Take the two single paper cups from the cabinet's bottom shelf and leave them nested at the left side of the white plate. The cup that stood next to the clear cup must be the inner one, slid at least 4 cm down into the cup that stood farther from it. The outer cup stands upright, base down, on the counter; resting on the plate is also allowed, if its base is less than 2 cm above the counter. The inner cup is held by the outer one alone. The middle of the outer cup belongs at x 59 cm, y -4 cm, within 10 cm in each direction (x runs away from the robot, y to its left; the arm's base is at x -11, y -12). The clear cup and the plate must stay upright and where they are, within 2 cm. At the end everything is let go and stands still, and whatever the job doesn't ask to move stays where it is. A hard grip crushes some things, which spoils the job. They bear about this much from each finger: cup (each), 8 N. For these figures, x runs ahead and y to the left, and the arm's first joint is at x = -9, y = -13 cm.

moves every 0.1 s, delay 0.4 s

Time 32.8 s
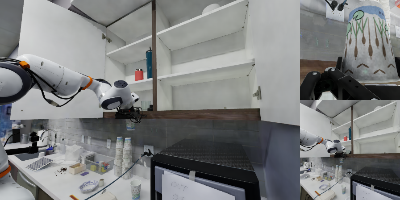C492 R466503479501555583400499502083e396474330

R506539512502498498500
R507539515502498498500
R509543519502498498500
R509535516502500498500
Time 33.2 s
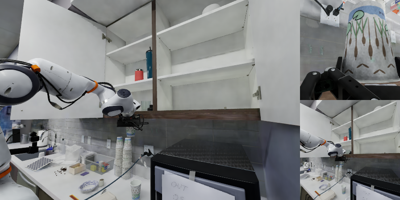C492 R465515482497555584400499496083e400474333

R512534520502500498500
R514533523503499498500
R515536527503499498500
R514531523502499498500
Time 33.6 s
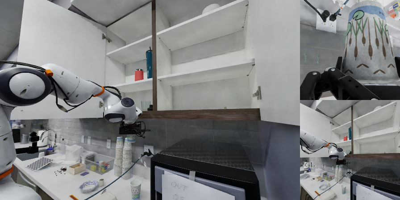C492 R466526486493555583400499492083e403474339

R512534523
R511536523502498498500
R510540523502497498500
R510533518502497499500
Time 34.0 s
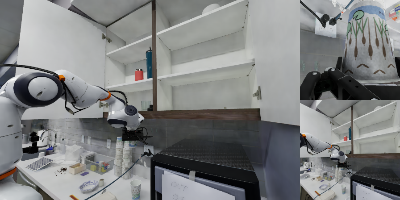C492 R468536492492554584400499491083e406475348

R509535516
R508538515
R507543514
R506536511
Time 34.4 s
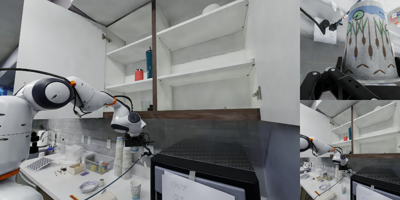C492 R470547498490554583401500488083e409477357

R505538508
R504540505
R502545503
R502537502
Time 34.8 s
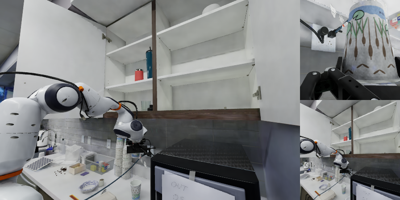C492 R471558502488554583401499486083e411479365

R502540501
R502541500
R502543500
R502544499
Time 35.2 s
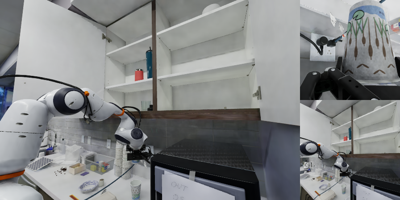C492 R471569504488554584401499486083e413482372

R503541499
R504535499
R504529499
R504522498501502498500
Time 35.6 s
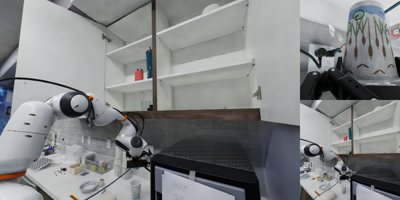C492 R470581505487554584401499486083e414485377

R504518498501502498500
R504515498
R504513497
R504513497
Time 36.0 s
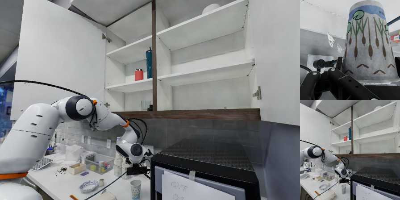C492 R470591505487554583401499485083e416489382

R504514497
R504514497
R503513497
R503510496
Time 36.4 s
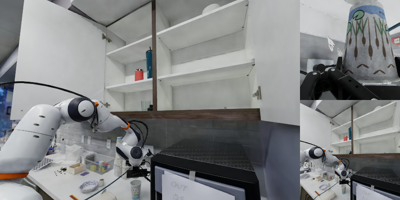C492 R470595505487554583401499486083e417490384

R503507496
R504504496
R504503496
R503503496
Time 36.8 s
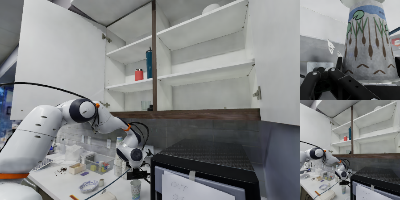C492 R470598506487554583401499485083e417491385

R502504496
R501504496
R500503496
R499502496
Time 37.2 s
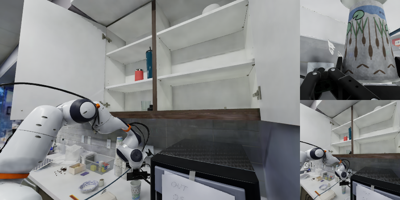C492 R471598506488553584401500486083e418491386

R499500497
R499500497
R499499498
R500498498
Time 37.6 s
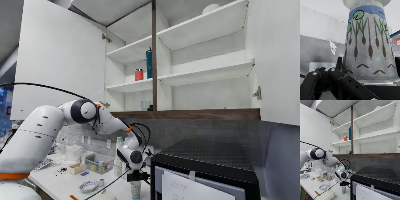C492 R471599505489552584401501487083e418492386

R499498499
R499497499
R499497499
R499498499
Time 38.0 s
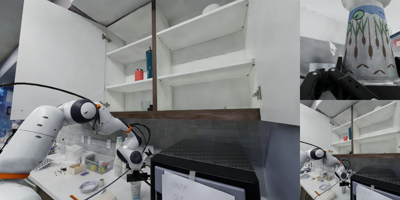C492 R471600505489553584401501487083e418492386

hold
hold
hold
hold
